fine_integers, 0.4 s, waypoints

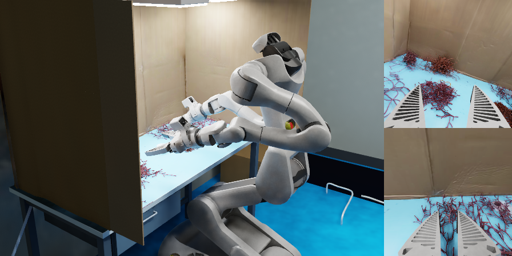R 645 -209 55, 85 0 -53, 0 -100 0, 40. L 362 254 170, 94 0 -35, 11 -94 31, 119. Camera -693 1451 819, 55 -76 -34, -81 -59 0
64549,-20941,5542,27435,-36,15243,4042,36151,25442,16998,23963,4039,16678,11863

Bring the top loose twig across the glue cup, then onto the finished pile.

61658,-20896,10545,27422,-33,15253,5006,36151,25442,16997,23963,4039,16678,11863
